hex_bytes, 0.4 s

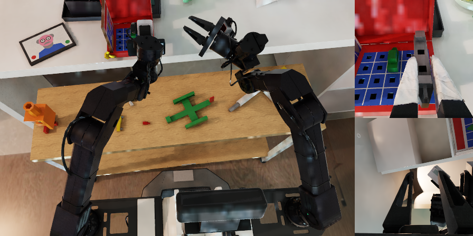R 39 546 513, -85 -25 47, -39 89 -24, 31. L -101 631 558, -11 18 98, 99 6 10, 16. Camera 705, 0 93 38, 100 0 0

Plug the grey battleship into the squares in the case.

800800800800800800AE875F82287A7F18307D6FFF
